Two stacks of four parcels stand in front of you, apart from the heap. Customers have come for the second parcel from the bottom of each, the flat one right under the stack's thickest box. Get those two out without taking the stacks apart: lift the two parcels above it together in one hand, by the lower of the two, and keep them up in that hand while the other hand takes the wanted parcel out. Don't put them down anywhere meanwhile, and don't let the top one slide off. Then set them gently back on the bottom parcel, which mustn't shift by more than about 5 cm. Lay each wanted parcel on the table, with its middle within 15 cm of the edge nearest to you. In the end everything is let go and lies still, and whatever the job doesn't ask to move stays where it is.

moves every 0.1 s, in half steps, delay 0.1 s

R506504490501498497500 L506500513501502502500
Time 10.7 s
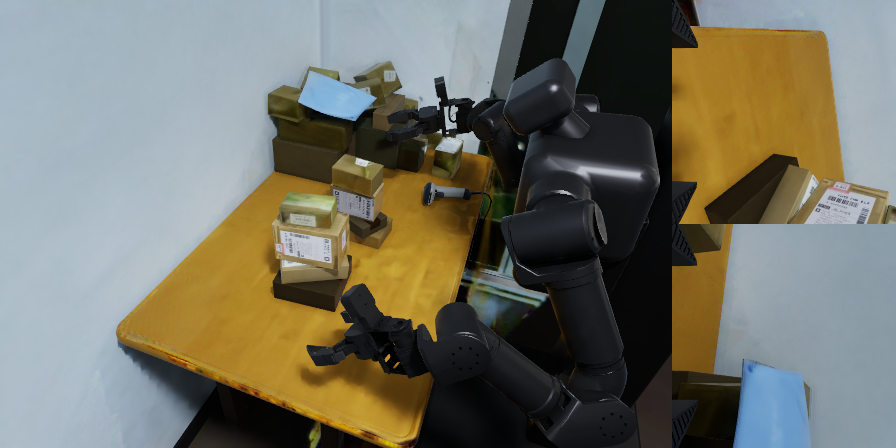C537 R531656578405527513514501599108e642683521 L490694410436560549561501579108e608676360

R514508478499496494500 L514502524501504502500
R526520449497492486500 L531506554504510503500
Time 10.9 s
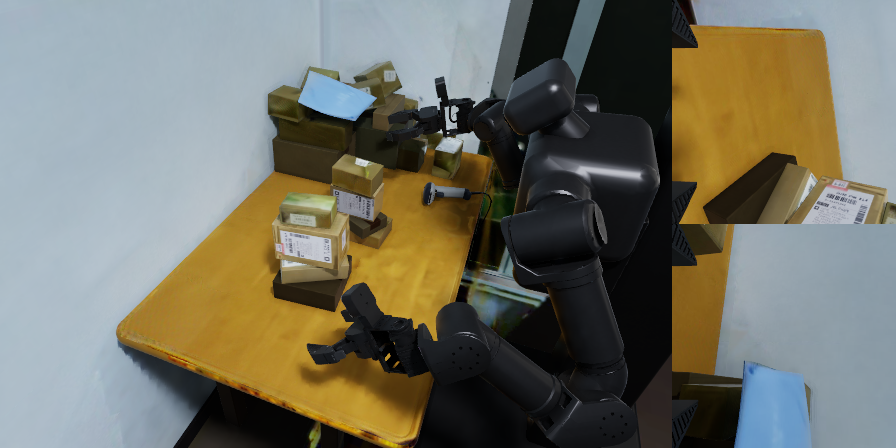C537 R532656576405528513513501599108e643682521 L491694411436559550562501578108e608676360

R536528429499490480500 L543506579507512505500
R532546411499488476500e552488510 L556506600507514505500
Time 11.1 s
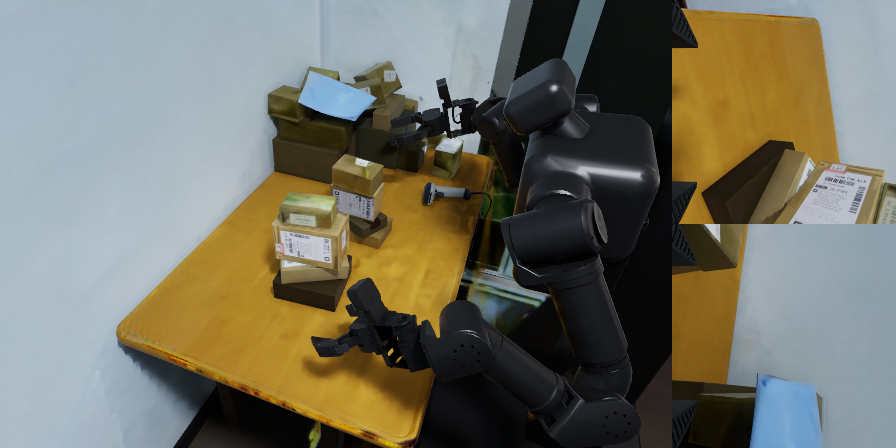C537 R535659571406534510511502599108e645682522 L494694417437557553565502576108e611676361

R526560400500488473500e550488507 L559504611507516505500e529480486
R512574403501492475500 L560500618507516505500e514482480
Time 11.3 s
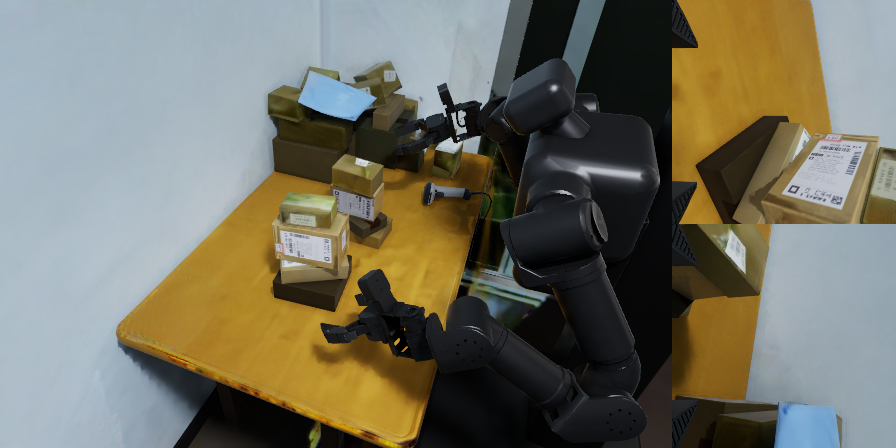C537 R538664562409542506507502600108e650681523 L499694427438554557568502573108e615675362

R497580403501494479500 L559502616507516505500
R483586402497500484500 L557496621507514505500
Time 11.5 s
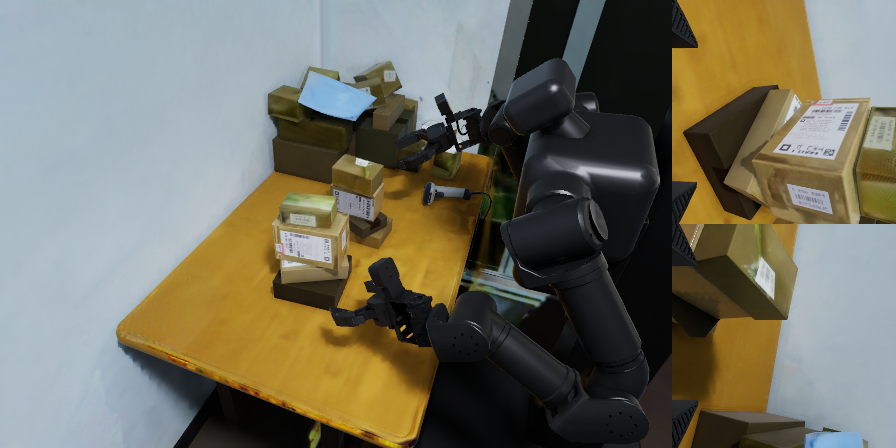C537 R538671553413549505506500600108e653681521 L504694439439551561572502570108e616673360

R475586405496504488500 L556494622506512504500
R475568410497510499500e543496434 L553484626507512505500e468516507
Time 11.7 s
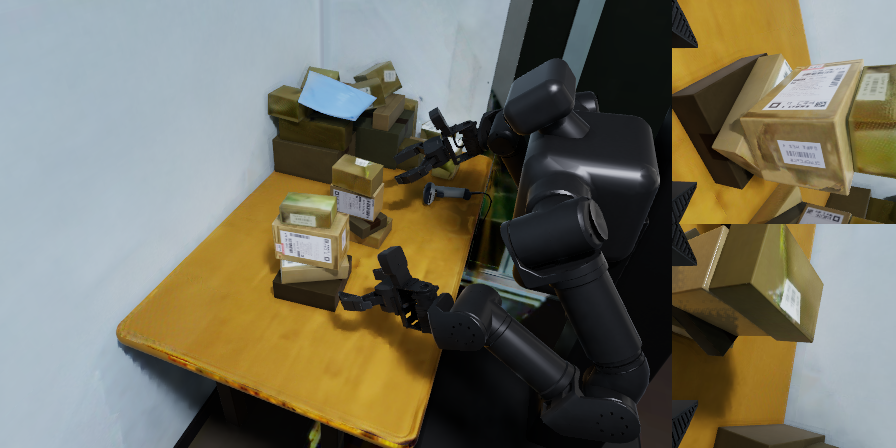C537 R536679545416553507508499600108e655681517 L509694450441549564574502567108e615674361

R483552419499518507500e566484430 L549482623505510506500e459522511
R492534430500526518500 L547482613505510506500
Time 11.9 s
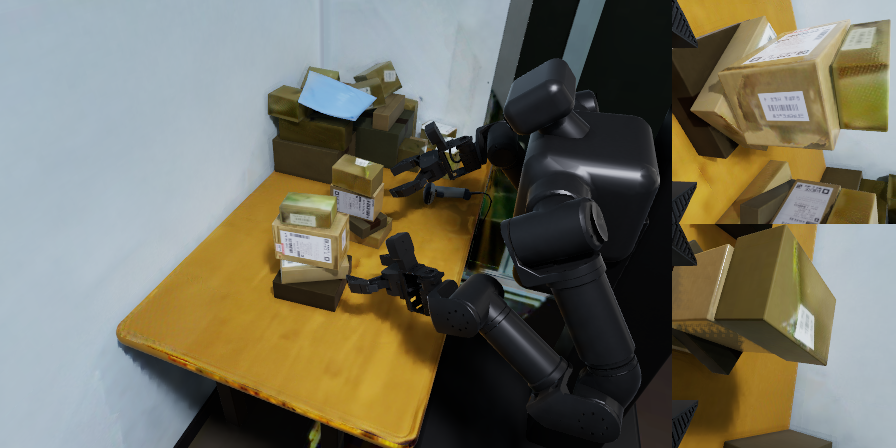C537 R533684538415551513515499599108e659680510 L514692462441546566576503565108e612676363

R497522439501530524500 L541482605504508504500
R503518447502526521500 L529490573504504503500
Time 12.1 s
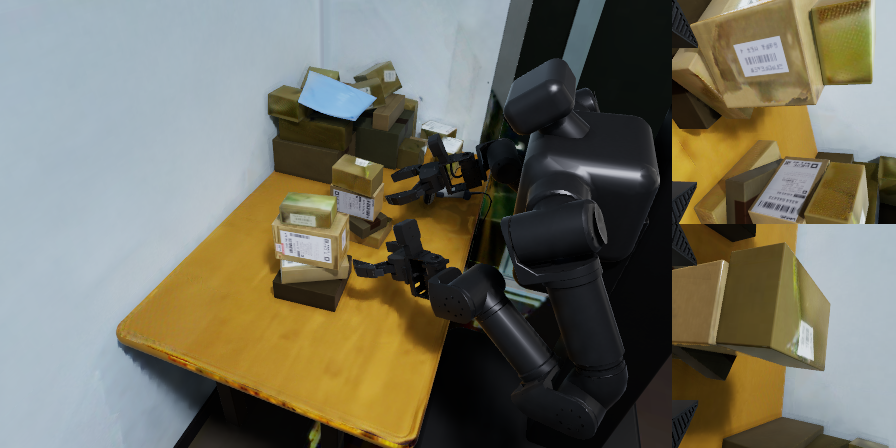C537 R532685533413542524526498596108e667677502 L518691473442544568577504563108e609678365

R504510458503524519500e537480502 L519490548
R502504472503516514500e518492531 L508498521
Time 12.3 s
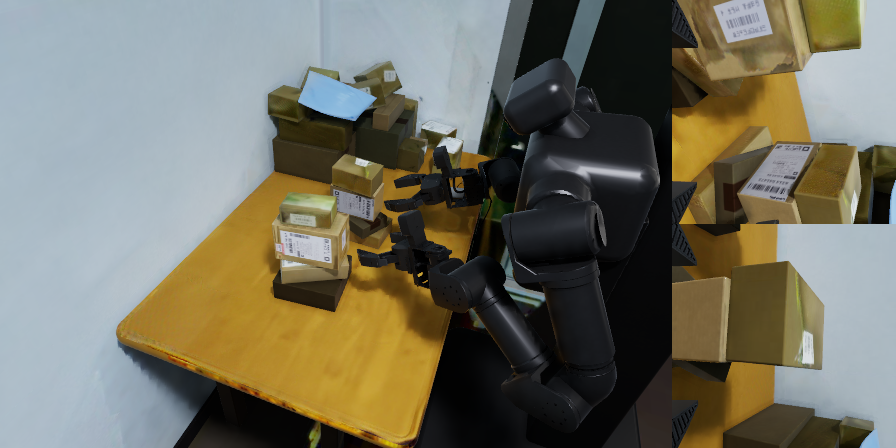C537 R532685529413534535537500593108e672674498 L520689480442542570578504562108e607680369

R497506477504506507500 L502498508e483502493
R500502491 Le486498489
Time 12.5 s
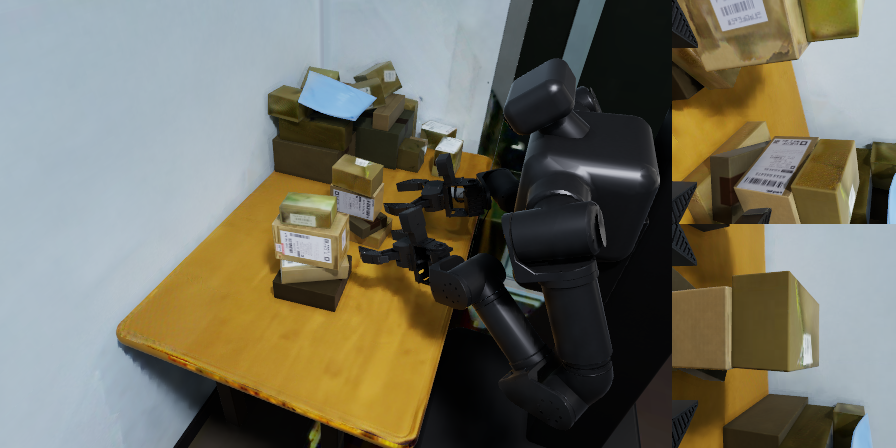C537 R532685527413530539541500591108e674674500 L521689482442542570578504562108e606681369

R499500494e500502513
Re499502516
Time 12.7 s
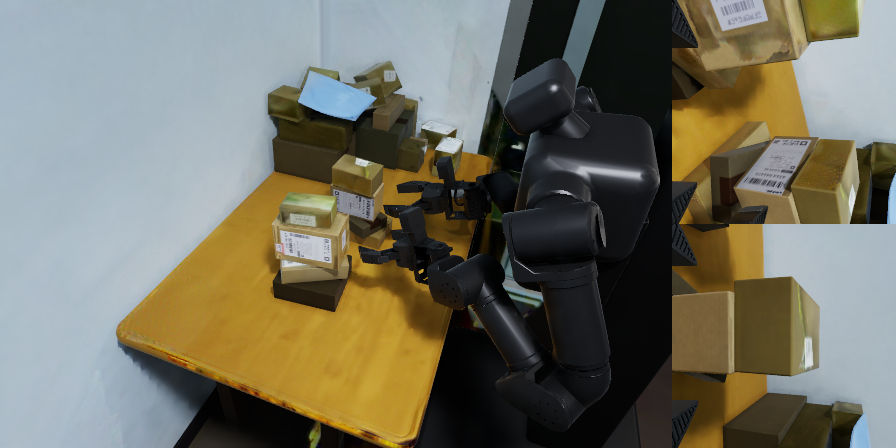C537 R532686526413530540542500591108e674674501 L521689482443542570578504562108e604681368

R497498499
hold
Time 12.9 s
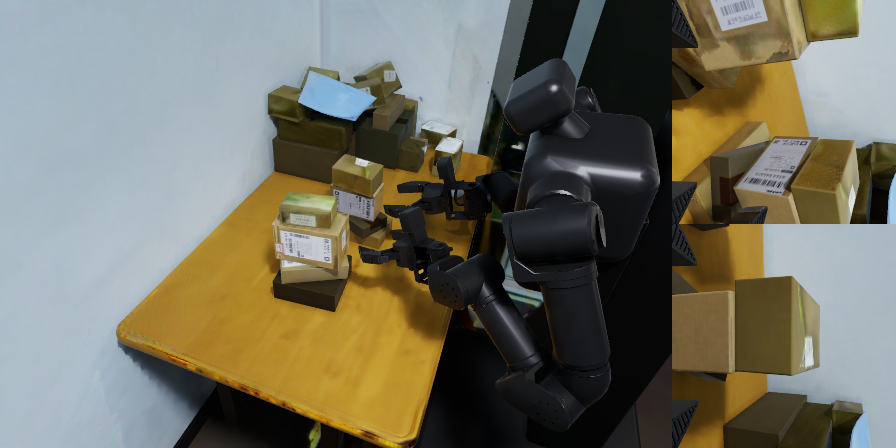C537 R532686526413530540542500591108e674674502 L521689482442542570578504562108e604681368

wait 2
R485502505501498502500
R472504511503498505500
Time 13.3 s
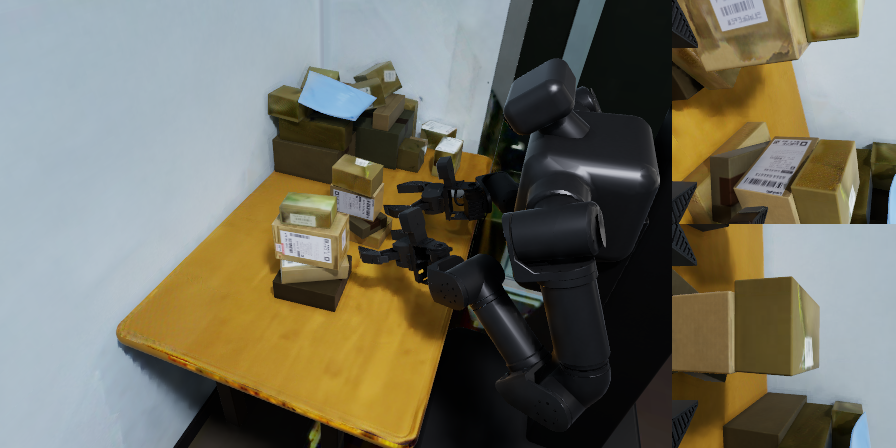C537 R532686526413529540542500591108e673674502 L521689482442542570578504562108e604681368

R450510525504500504500e452526544
R432520534504500503500e432532556
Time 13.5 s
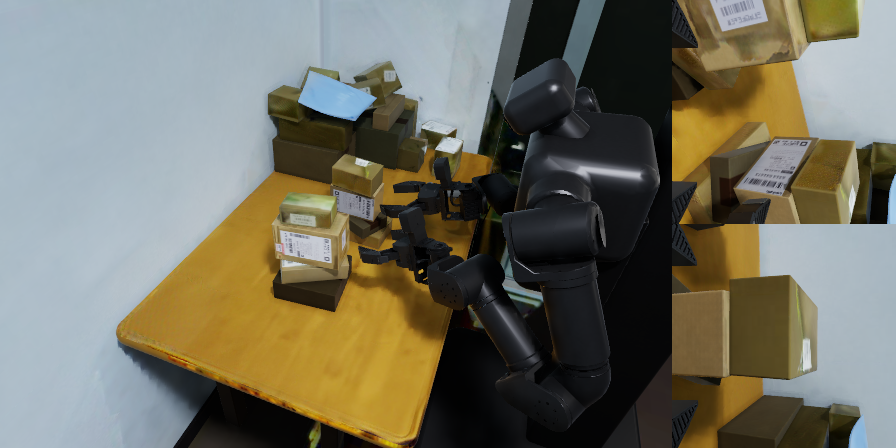C537 R528687528413528540542501591108e670676504 L521689482442542570578504562108e604681368

R426512536
R435512535
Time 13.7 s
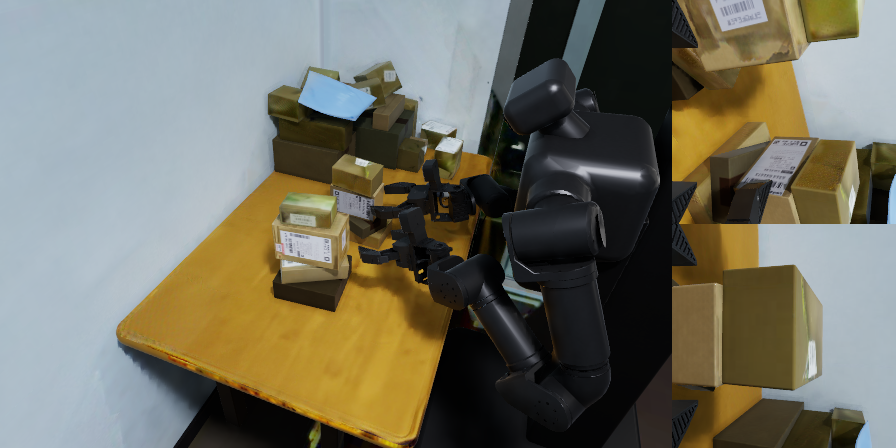C537 R521689531412527540541500591108e664679509 L521689482442542570578504562108e604681368

R453508523e451512536
R470504515e468506543
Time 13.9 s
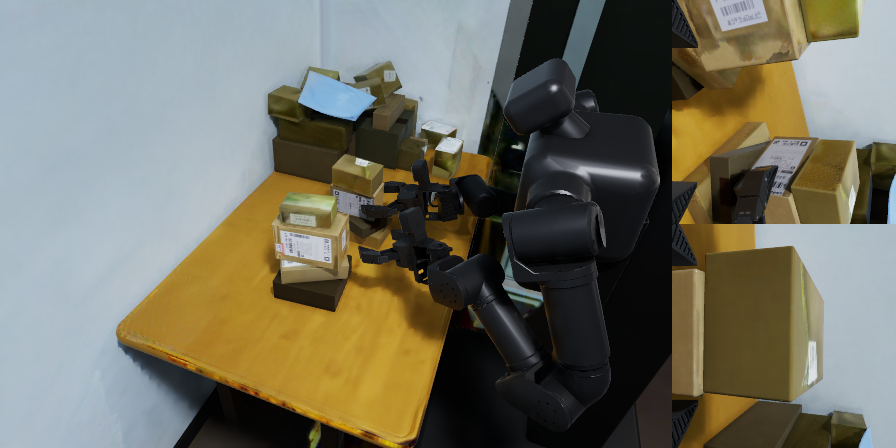C537 R516691534412526540542500591108e658681512 L521689482442542570578504562108e604681368

R483500506501500502460
R492500502501500502460
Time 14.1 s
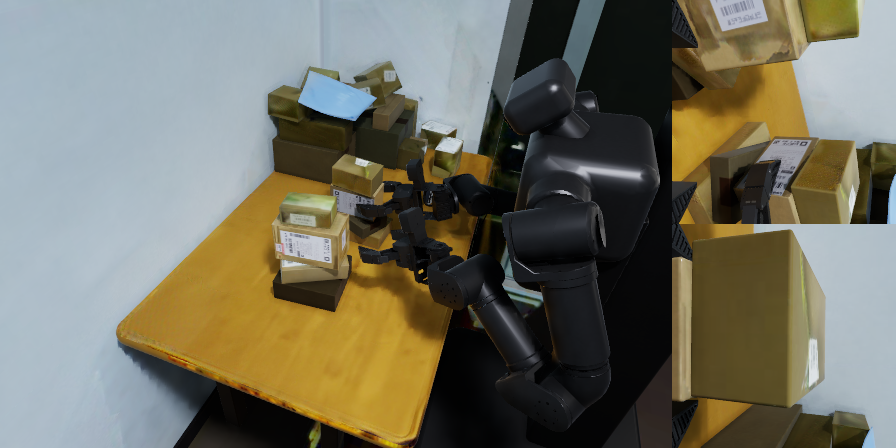C537 R513691535412526540542500591106e655681515 L521689482442542570578504562108e604681368

R497502499500500500460e495498518
R499498498500500500475e497498517
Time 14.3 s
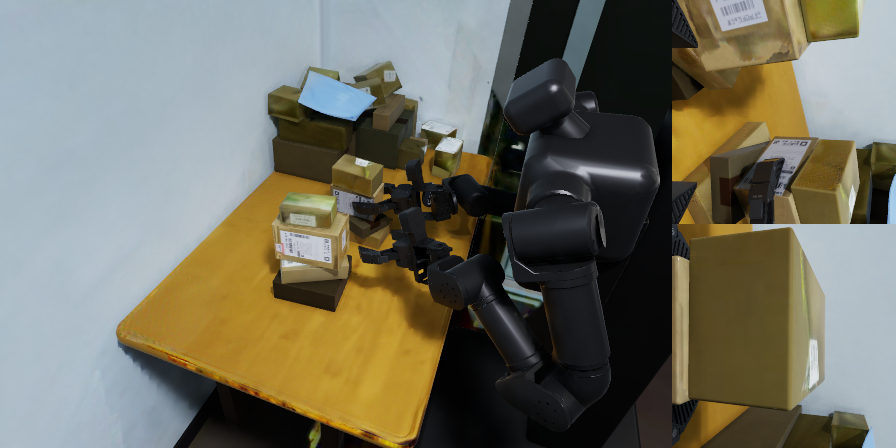C537 R513691535412526540542500591082e654681516 L521689482442542570578504562108e604681368

R499498498502500499485
R500500500500500500485
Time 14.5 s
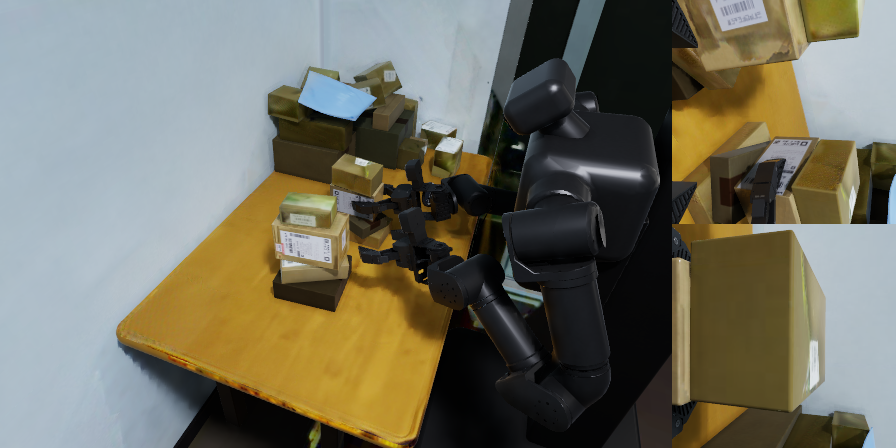C537 R513691535412526540542500591078e654681518 L521689482442542570578504562108e604681368

R500498500500500500485
hold
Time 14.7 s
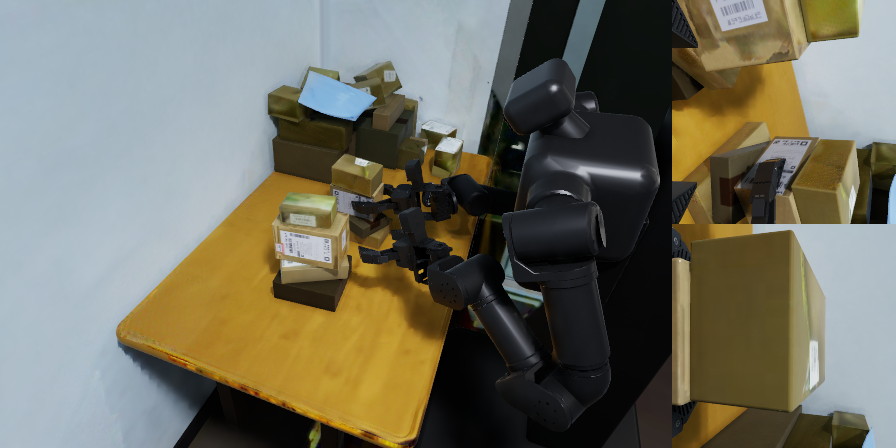C537 R513691535412526541542500591078e654681518 L521689482442542570578504562108e604681368

R500492500
R500484500
R500462504 L504498513
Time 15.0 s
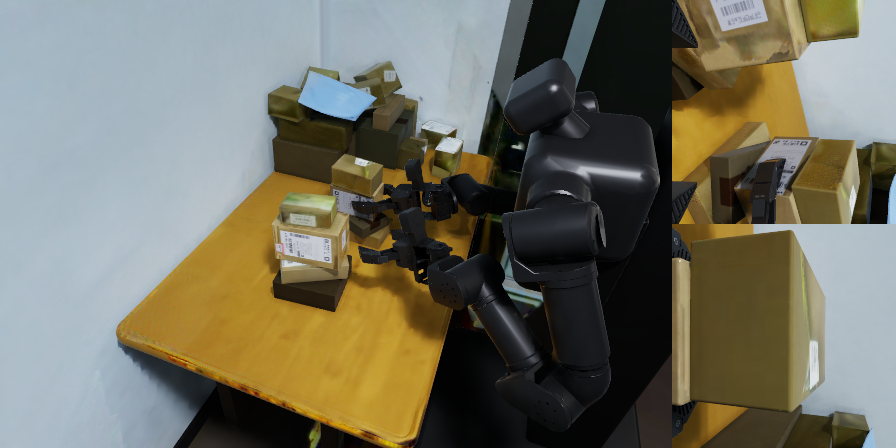C537 R513691535412527540542500591078e654681518 L521689482442542570578504562108e604681369

R503442510e492496529 L509496527502500499500
R508430530e498492537 L516490559504500500500
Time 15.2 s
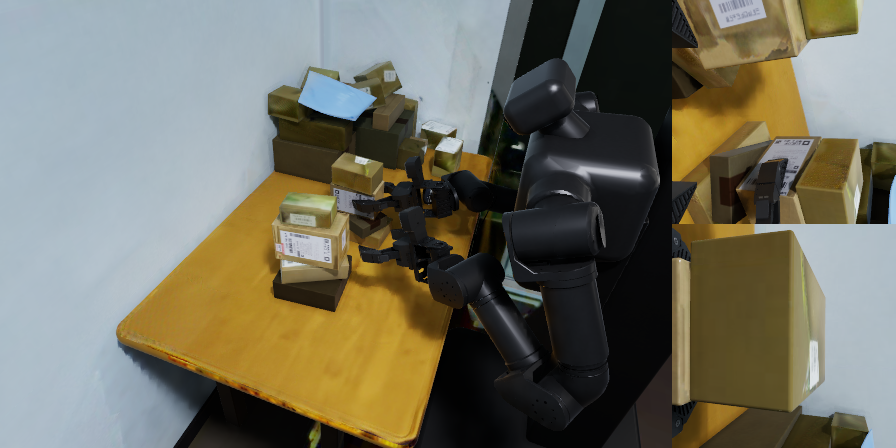C537 R513688535413528540542500591078e654681519 L521689483442542570578504562108e604682370

R514432542 L521490583504498500500
R523444560 L529488604504502503500e458526568
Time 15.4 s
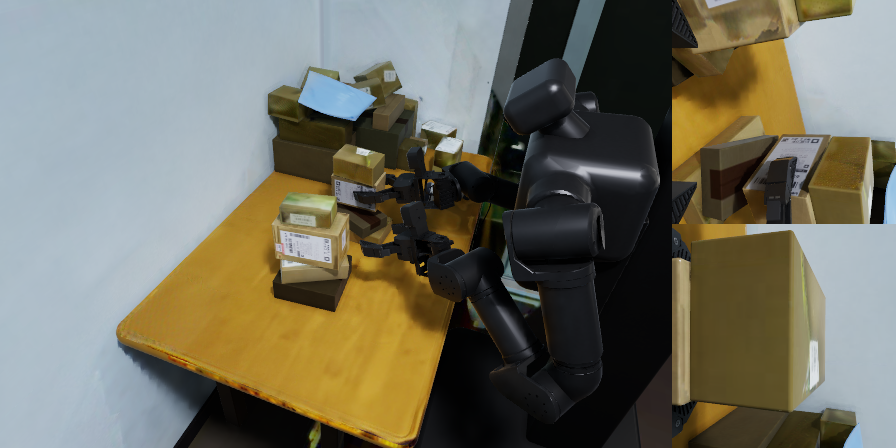C537 R514682538413527540542500591078e653680522 L522688489441541570577504563108e602684375

R530456570 L528490611502504508500e447522569
R531470567 L518500614496508515500
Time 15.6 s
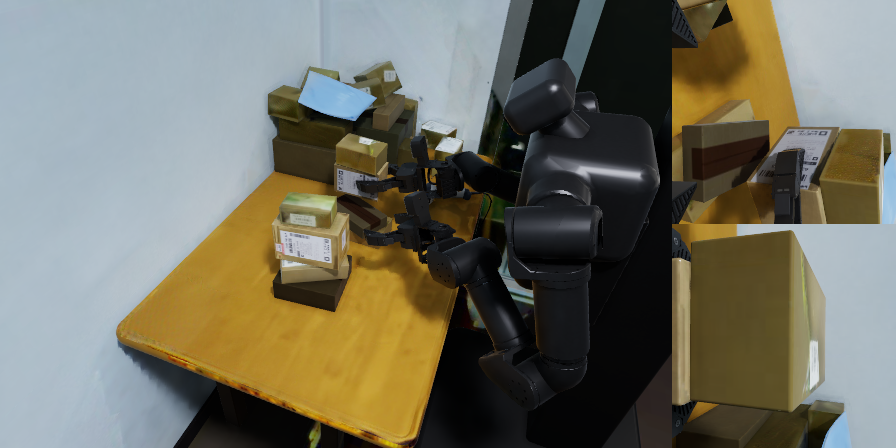C537 R516677544412527540541500591078e655679525 L525687500440540570577504563108e598686382

R528472557 L515512615493510517500
R519482538 L499528601488510521500
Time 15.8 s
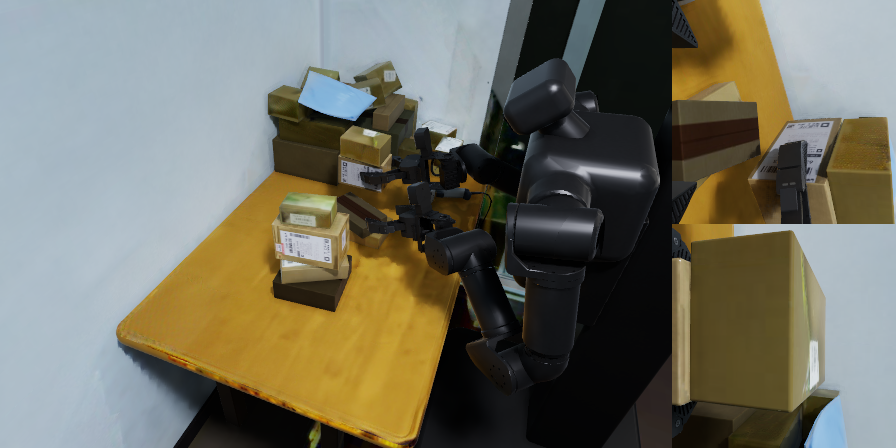C537 R519674550412526540542500591078e658678527 L526688511440537571578510561108e593688389

R513486527 L488540588487512524500e419498544
R507494510 L481544565489510519500e427494529
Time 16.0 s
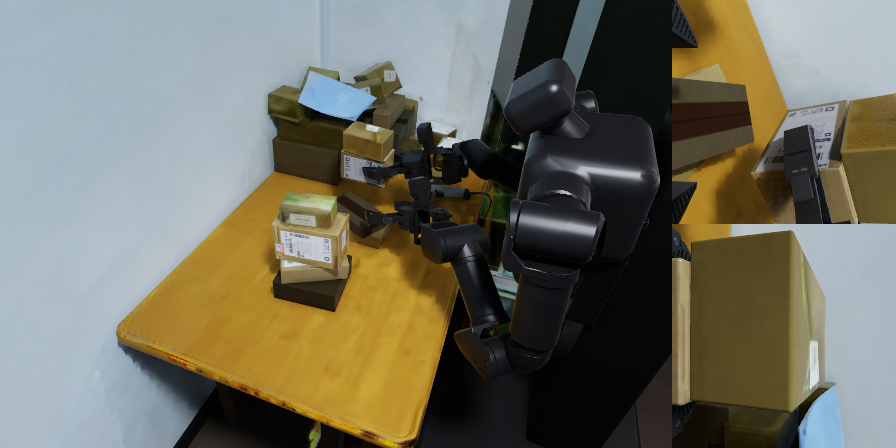C537 R521673553412526541542500591078e659677528 L526691521440535571579518558108e587688395

R503494505 L477542549491506513500
R500496500 L481536534496502506500
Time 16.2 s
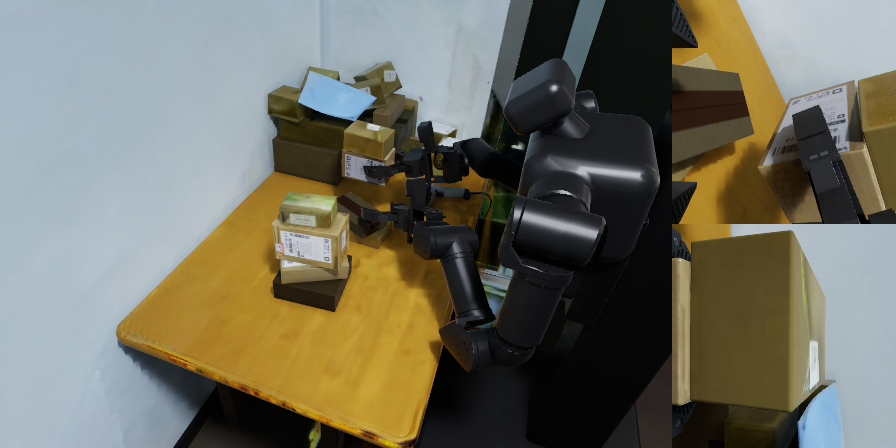C537 R521673554413526541542500591078e660676528 L524695527440534572580526555108e580688398

R500496500 L485530528
R500496500 L485526519e467494510
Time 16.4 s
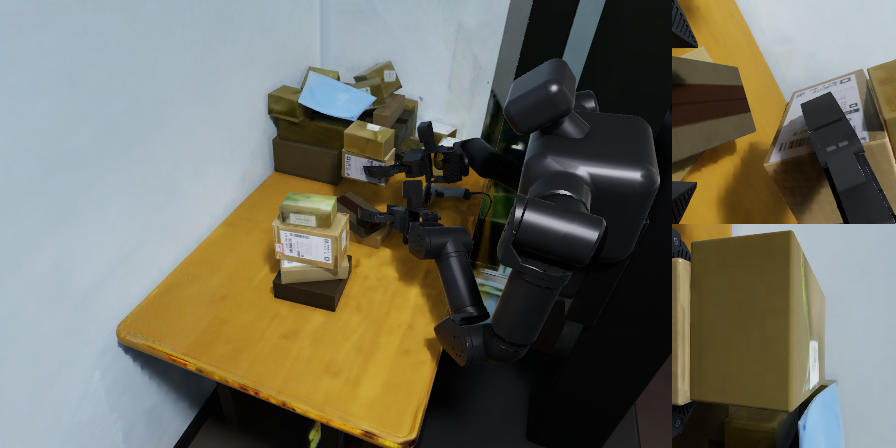C537 R521673554413526541542500591078e660676528 L522698530440534572580527554108e578687400

R500496500 L487520515e462492505
R500494500 L490508507
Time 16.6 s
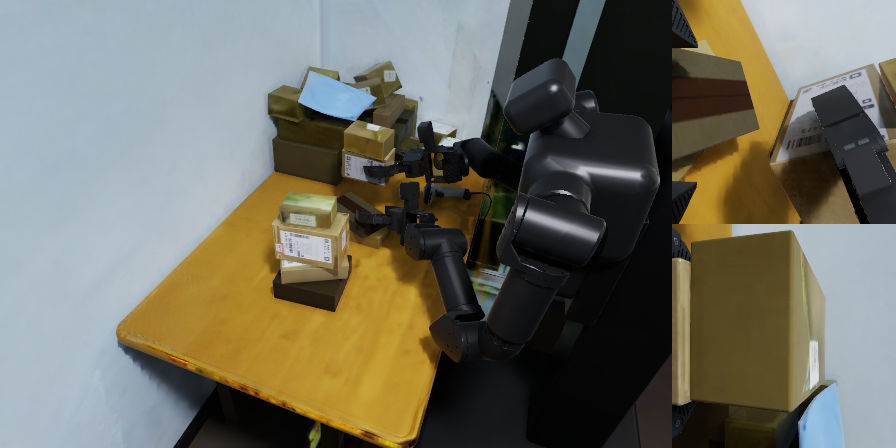C537 R521673554413526541542500591078e660676528 L521701532440534572580527554108e575687401

R500494500
R500496500
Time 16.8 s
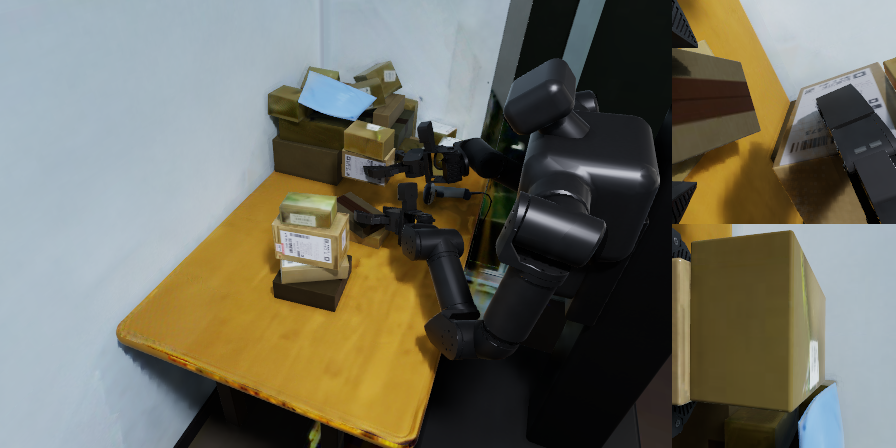C537 R521673554413526541542500591078e660676528 L520702533439534572580527554108e573686401

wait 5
L490498494503498496500
L479496488506496490500
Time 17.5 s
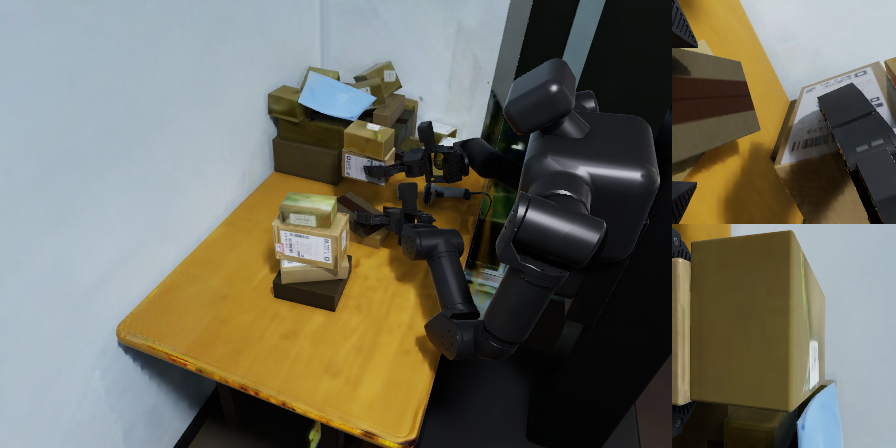C537 R521673554412526541542500591077e660676528 L520702533440534572580527554108e573686401

L476504487513494485500
L479514490515492481500e499500489
